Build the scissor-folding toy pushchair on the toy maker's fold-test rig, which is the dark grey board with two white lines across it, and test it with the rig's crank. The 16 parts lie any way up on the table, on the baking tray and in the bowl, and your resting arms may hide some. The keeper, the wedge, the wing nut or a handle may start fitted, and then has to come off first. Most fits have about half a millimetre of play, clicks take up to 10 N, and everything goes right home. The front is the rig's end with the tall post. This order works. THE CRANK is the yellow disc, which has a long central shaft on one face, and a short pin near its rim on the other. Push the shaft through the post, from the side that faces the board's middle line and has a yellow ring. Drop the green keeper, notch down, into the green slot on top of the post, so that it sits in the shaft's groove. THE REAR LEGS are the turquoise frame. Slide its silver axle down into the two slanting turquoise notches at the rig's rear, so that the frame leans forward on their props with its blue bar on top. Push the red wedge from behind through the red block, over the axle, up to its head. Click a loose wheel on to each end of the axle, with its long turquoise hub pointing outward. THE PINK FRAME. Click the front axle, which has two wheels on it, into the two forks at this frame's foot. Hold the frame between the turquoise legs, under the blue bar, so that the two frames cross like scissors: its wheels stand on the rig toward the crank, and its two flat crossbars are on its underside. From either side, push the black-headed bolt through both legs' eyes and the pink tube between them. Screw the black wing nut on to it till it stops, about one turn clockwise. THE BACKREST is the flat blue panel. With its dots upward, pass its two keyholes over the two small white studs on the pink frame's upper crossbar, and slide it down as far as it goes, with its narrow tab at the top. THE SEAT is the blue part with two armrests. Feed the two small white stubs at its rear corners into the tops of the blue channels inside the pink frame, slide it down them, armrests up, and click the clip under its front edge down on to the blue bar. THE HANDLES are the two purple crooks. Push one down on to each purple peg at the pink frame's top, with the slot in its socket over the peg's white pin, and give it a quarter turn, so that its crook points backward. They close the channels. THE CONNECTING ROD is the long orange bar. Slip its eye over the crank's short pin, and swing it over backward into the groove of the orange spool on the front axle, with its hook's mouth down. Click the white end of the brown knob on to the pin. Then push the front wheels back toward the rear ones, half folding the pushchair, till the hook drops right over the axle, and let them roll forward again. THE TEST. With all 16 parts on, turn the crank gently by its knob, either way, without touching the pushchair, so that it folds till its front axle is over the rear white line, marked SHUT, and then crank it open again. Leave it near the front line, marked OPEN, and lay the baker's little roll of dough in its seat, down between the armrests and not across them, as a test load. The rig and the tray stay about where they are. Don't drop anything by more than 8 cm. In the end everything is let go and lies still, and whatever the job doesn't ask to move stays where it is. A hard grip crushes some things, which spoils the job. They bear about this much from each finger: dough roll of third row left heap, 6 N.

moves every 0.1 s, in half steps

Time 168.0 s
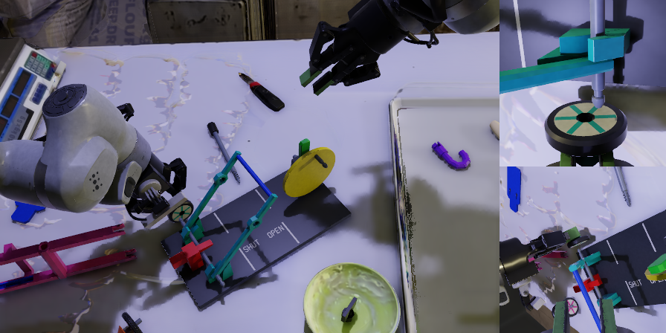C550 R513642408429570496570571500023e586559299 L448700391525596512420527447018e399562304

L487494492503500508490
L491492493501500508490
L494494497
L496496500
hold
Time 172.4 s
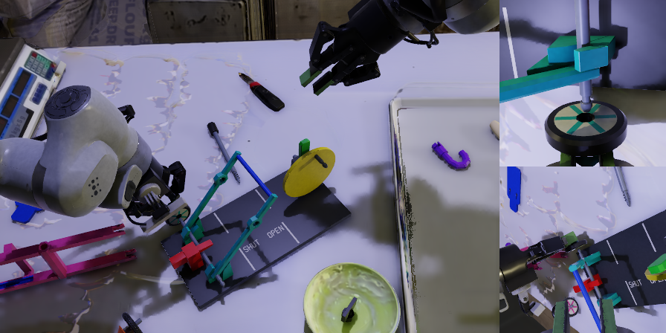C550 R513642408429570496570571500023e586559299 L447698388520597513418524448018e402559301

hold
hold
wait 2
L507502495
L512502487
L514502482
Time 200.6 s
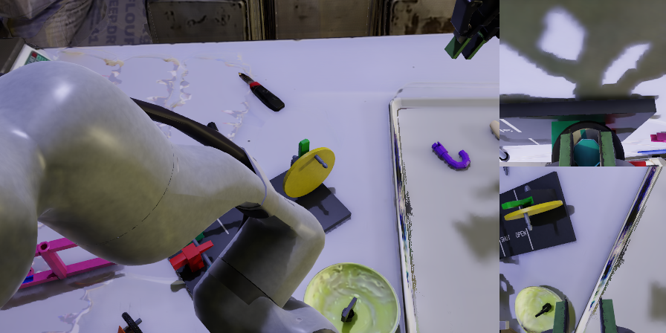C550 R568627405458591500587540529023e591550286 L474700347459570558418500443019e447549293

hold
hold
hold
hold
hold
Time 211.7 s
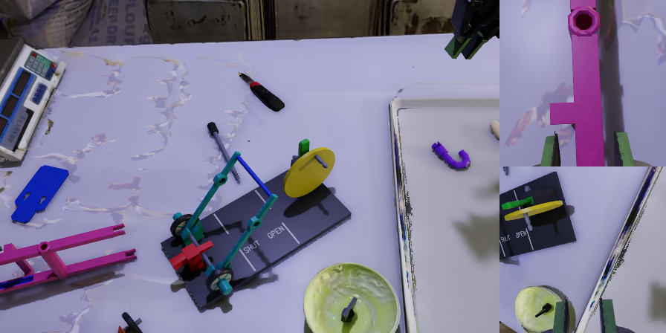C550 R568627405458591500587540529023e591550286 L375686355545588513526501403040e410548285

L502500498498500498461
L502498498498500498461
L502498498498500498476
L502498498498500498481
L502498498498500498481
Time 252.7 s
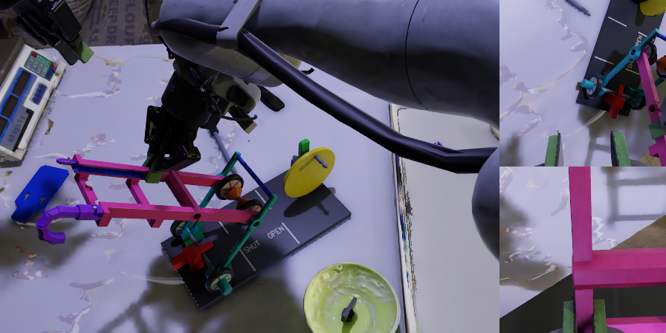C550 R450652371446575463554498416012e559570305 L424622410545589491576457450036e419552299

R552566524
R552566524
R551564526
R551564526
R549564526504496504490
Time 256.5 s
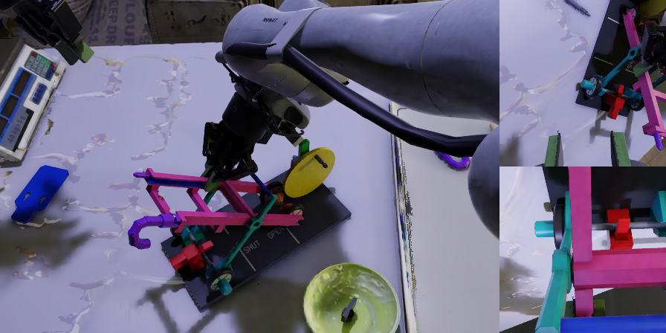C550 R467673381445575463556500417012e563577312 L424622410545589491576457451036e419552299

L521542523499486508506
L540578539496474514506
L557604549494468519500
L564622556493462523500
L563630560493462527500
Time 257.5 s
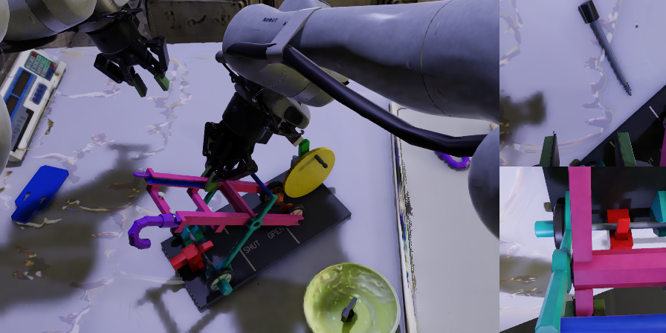C550 R467673381445575463556500417012e563577312 L444658428526596504596474497042e427560311

L548624572493462529500
L549622578494462530500
L550622584494464530500
L550624588494464530500
L552626591494462530500
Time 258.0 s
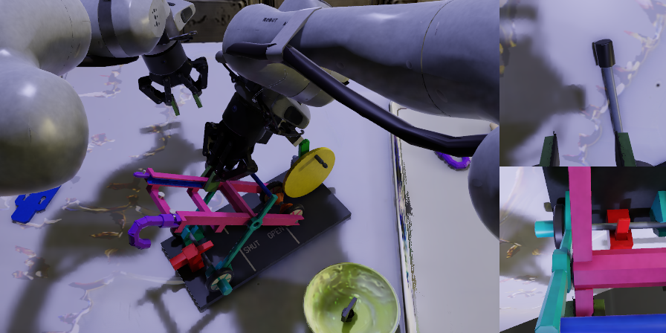C550 R467673381445575463556500417012e563577312 L455680438512599503596487525042e435573324

L544612586497468528500e573640579
L537600577497474526500e567638566
L520564555497486522500
L508534537498494516500
L497510522499500512500
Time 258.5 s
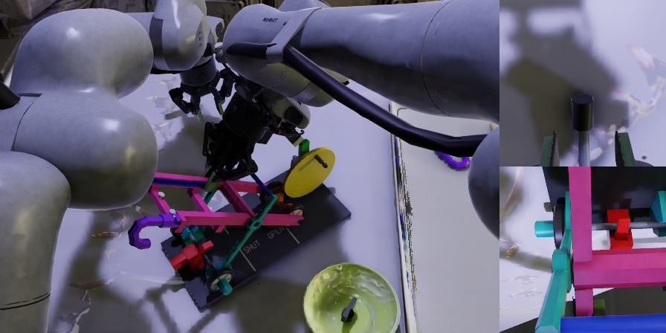C550 R467673381445575463556500417012e563577312 L462695447504600504591495541042e443590333

L490498513499502512500
L491496507497504510500
L494498503497504510500
L498502504497504510500
L500506504499504508500
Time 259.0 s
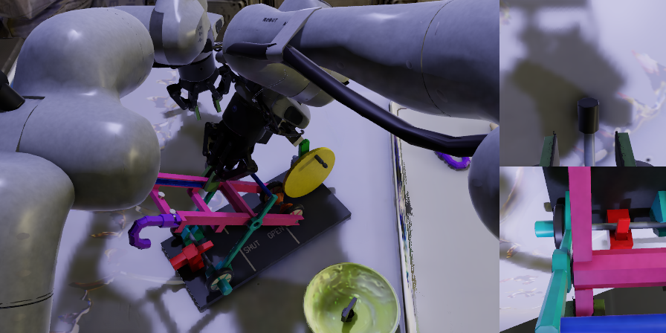C550 R467673381445575463556500417012e563577312 L461694448500600503592499540042e444591333

L502508504
L502506504
hold
hold
L496496498
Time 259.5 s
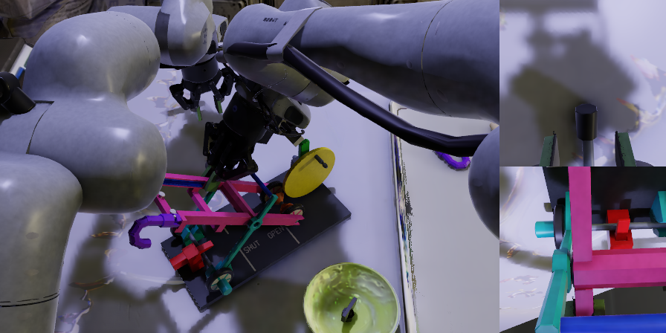C550 R467673381445575463556500417012e563577312 L461695449498600503592500539042e445593334

L498496498
L498498496
L500498496
L500498496
L500498496
L500498496
L500498496
L500498496
L500498496
L500498496
L500498496
L500498496
L500498496
L500500496
L500500496
L500500496
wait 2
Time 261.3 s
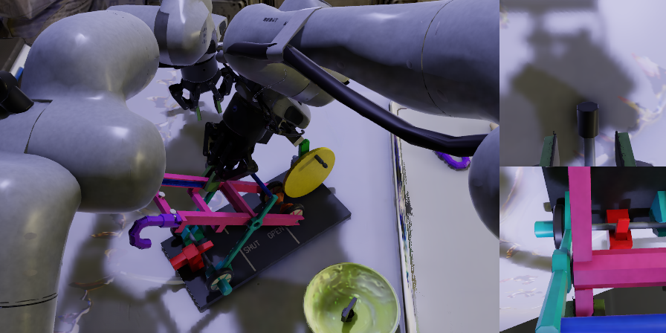C550 R467673381445575463556500417012e563577312 L461695449498600503592500539042e445593334

hold
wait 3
L500522502
L500542500500498498500
L500560502
L501572508
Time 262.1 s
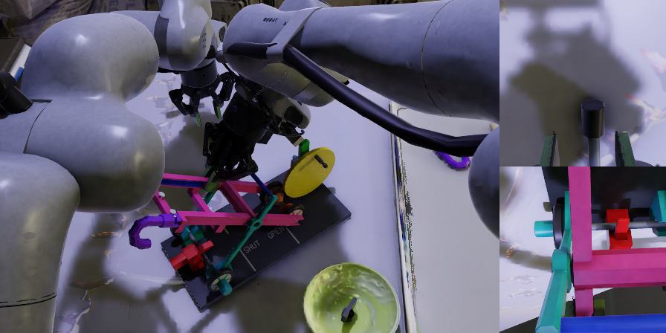C550 R467673381445575463556500417012e563577312 L461697447499600501592501539042e444593334

L502574514
L504570519
L506550521
L505530523
L505516525
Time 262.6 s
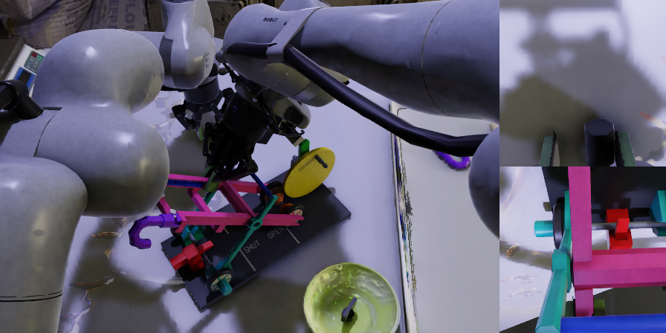C550 R467673381445575463556500417012e563577312 L460707446499600500592501539042e444597335

L505508525
L505508525
L505508523
L504510519
L503508512
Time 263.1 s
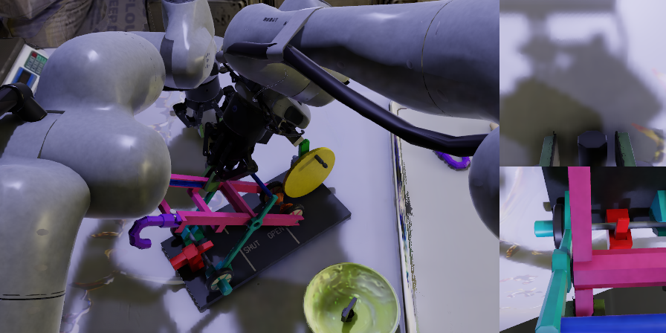C550 R467673381445575463556500417012e563577312 L461708448499600502592500539042e444599336

L503506506
hold
L502496498
L502496496
L502496496
L503496494
L503498494
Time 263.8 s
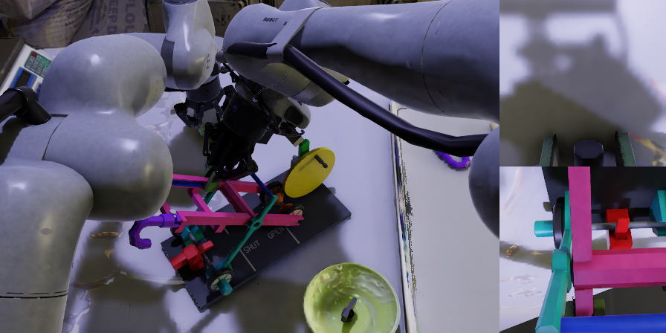C550 R467673381445575463556500417012e563577312 L461709449499600503592499540042e444601336

L501498494
L500498496
L500498496
L498498496
L498498496
L498498496
L498498496
L498498496
L498498496
L498498496
L498498496498500502460
L498498496498500502460
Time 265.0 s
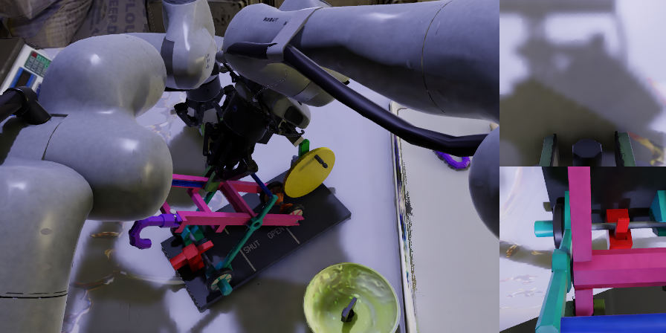C550 R467673381445575463556500417012e563577312 L461708449500600503592499540033e444601336

L499498494498500502460
L500500496500500502475
L500502496500500502481
L500502496500500502481
L498502498500500500481
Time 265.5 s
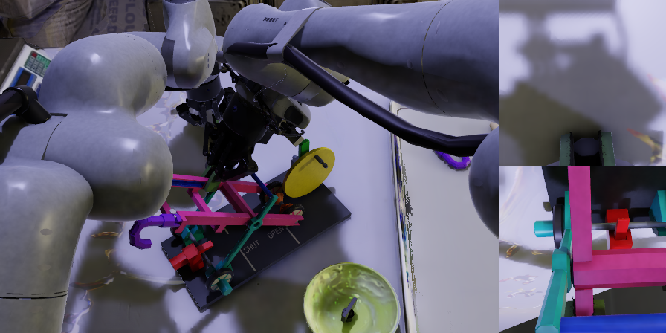C550 R467673381445575463556500417012e563577312 L461708449499600503592500540019e445600336

hold
hold
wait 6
L500474502
L500448502
L488416486500496496490
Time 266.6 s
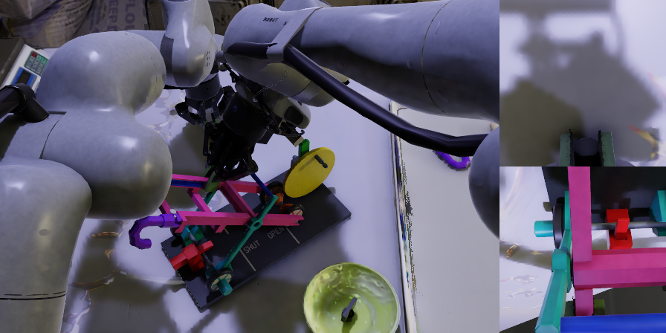C550 R467673381445575463556500417012e563577312 L461706449499600503592499540019e444597335

L475392469501492494490
L453384438501486488490
L436384414502482484490
L425392399504478482490
L425398388504478480490
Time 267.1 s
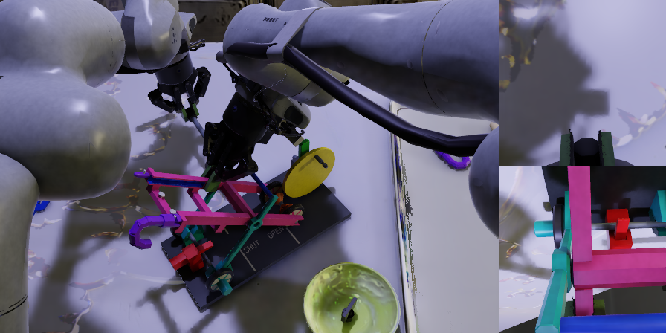C550 R467673381445575463556500417012e563577312 L450687441506600505586492551019e439578327

L456424396504486484490
L487446408503494488490
L511470441503500492490
L522484470505504495490
L519492494504504496490
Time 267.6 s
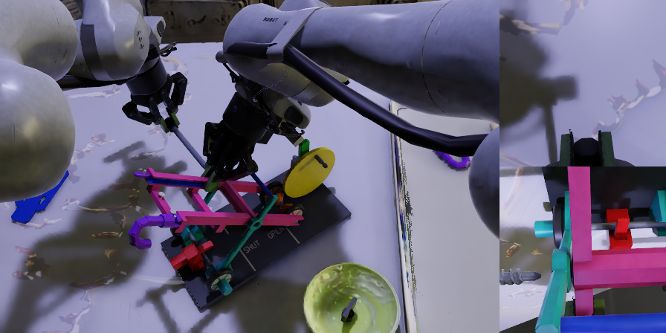C550 R467673381445575463556500417012e563577312 L446679426511599506582488557019e435563315

L513494510504504496490
L511494513504504498490
L510490517504504498490
L508490515504504498490
L505492513
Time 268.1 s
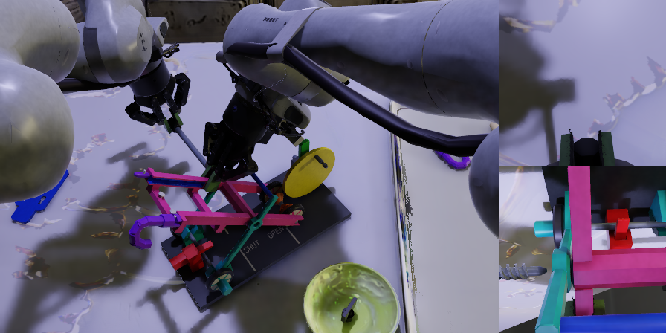C550 R467673381445575463556500417012e563577312 L447679426512599507582487556019e435562315

L501494510
L499496508
L499498506
hold
hold
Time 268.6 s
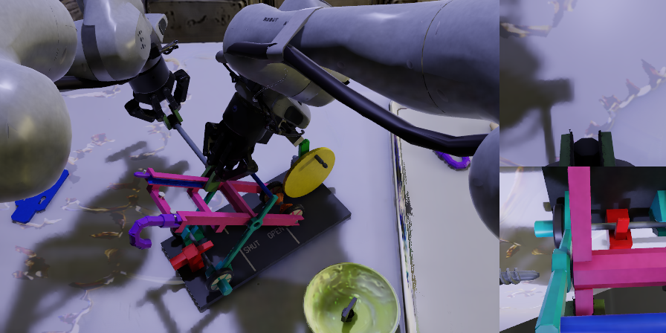C550 R467673381445575463556500417012e563577312 L447678427512599508582486555019e435562315

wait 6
L502506496
L507506493
L509506491498502500490
L512506487
L507506489
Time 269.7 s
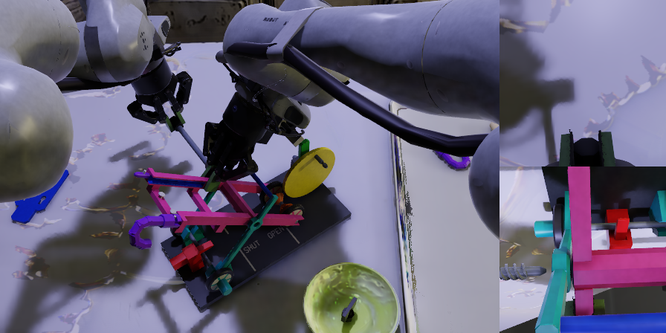C550 R467673381445575463556500417012e563577312 L448679427512599507583486554019e435563315

L505504491
L501502490
L501502492
L501502492
L501502492
L501502492
L501500492
L501500492
L501498494
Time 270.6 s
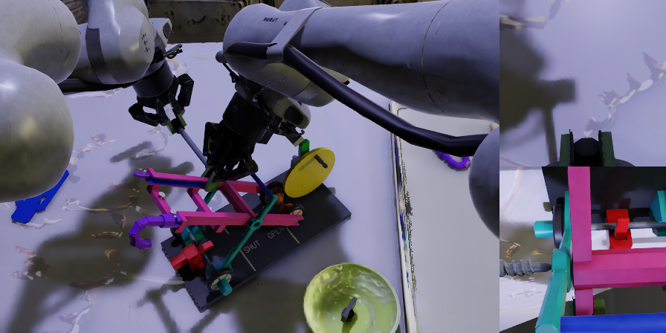C550 R467673381445575463556500417012e563577312 L449680426512599506583486554019e435563315

L500496496
L498494498
L498494500
L498494500
L498496500
L498498500
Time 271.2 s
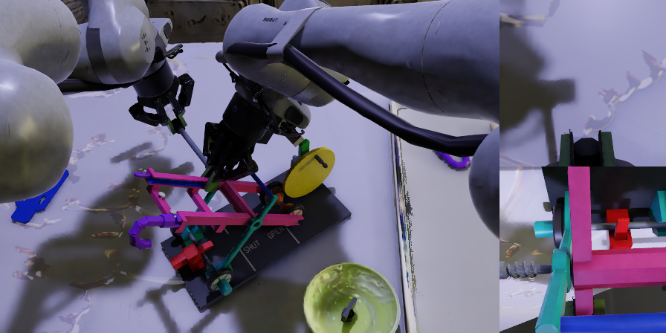C550 R467673381445575463556500417012e563577312 L449680426512599506583486554019e435562315

hold
hold
hold
hold
hold
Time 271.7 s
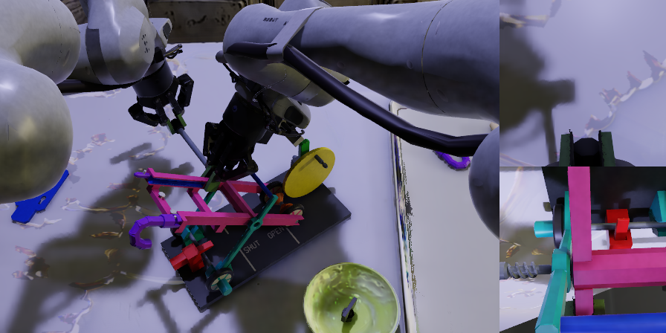C550 R467673381445575463556500417012e563577312 L449680425512599507583486554019e435562314

hold
L502500496
L505498491
L510498485
L510498483
L510496483
L511498479
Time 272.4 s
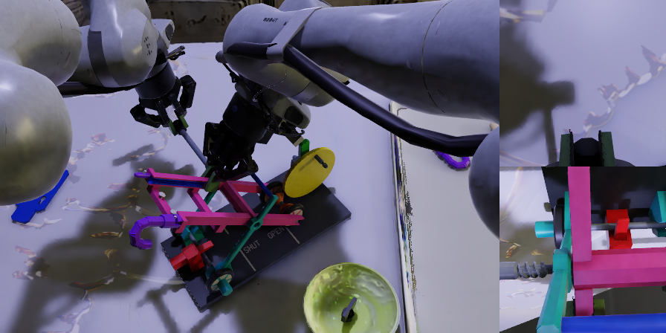C550 R468673381445575463556500417012e563577312 L450679424512599507583486553019e436561313

L511500479
L510500481
L511500479
L513502473
L515504472
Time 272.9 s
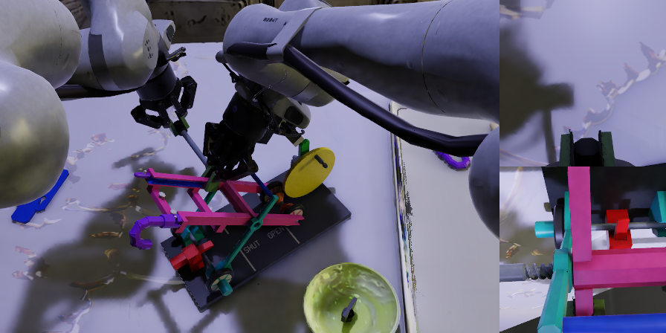C550 R468673381445575463556500417012e563577312 L451679423512599509583485553019e436560312

L518506466494498499490
L500500500500500500490
hold
hold
hold
L500504500496500500490
L500506502494498499490
L502506500494498499490
L506506499494498499490
L508506497492498499490
L513504495492498499490
L509502491492498499490
L508502487492498499490
L508506485492498499490
L506508483492498499490
L510510483492498499490
L514512484492498499490
R498500500 L514510482492498499490
R496500498 L517508478492498499490
R496502498 L517508476492498499490
R494502497 L519508472492500499490
R496504500 L522506470492500499490
R500504500 L522506468492500499490
R500502502 L524506465492498499490
R500500500 L500500500500500500490
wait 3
L502500500
L504500500
L504498500
L506498501
L508498501
L510498501
L510496501
L512496501
L512496501
L514496502
L514496502
L516496502
L516496500
L514496498
L515496496
L515498492
L513498489
L514498488
L514500488
L514500488
L514500488
L514500488
L514500488
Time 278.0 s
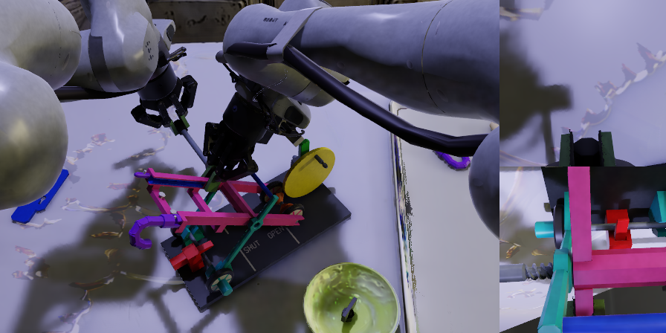C550 R468673381445575463556500417012e563577312 L451678423512599510583485553019e436559311

L512500487
L512500487
L512502487
L512502487
L512502487
L507502489
L503502490
L501502490
L499502490
L497502490
L497502488
L495502487
L496502485
L494502485
L494504485
L494504483
L494504481
L494504481
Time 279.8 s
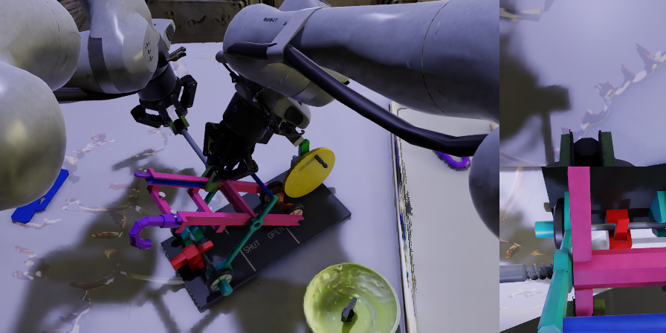C550 R468673381445575463556500417012e563577312 L451678423512599512583484553019e436559311

L496504479
L498506480
L501506478
L503506478
L505506476
L505506476
L507506477
L507506477
L507506477
L507506479
L507506479
L507506479
L507506479
L504508482494500499490
L499510488492500499490
L499510490492500499490
L496512496490500499490
L494514499490500501490
L492514503490500501490
